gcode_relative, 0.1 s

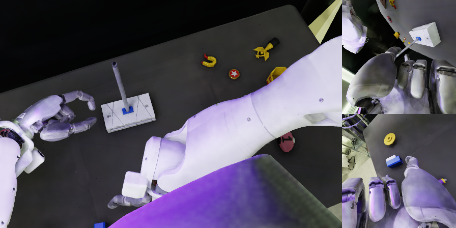R 257 128 80, 17 85 -50, 97 -6 24, 78, tips -39 -51 204, -39 -143 202, -14 -76 99, 6 -79 90, 22 -88 79. L 506 98 129, -22 -82 -53, 97 -19 -12, 22, tips -44 81 195, -40 109 194, -18 73 100, 1 74 93, 22 80 85. Camera 187 29 789, 35 -14 -93, -37 -93 0

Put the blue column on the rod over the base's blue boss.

T1 G91 G1 X-0.8 Y1.2 Z-1.0 A0.0 B1.1 C-0.6 S77.2
T2 G91 G1 X0.0 Y0.0 Z0.0 A0.0 B0.0 C0.0 S23.9
